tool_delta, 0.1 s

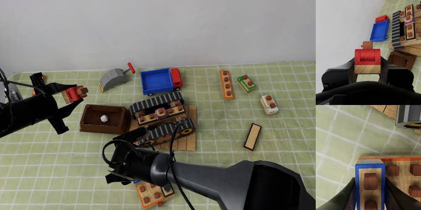R -98 656 194, -6 98 17, 93 -1 38, 31. L -236 463 334, 48 51 71, 34 64 -69, 31. Camera 711, -4 84 54, 100 5 0

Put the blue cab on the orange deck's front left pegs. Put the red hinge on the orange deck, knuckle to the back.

R500499503501501500512 L500500500500500500486
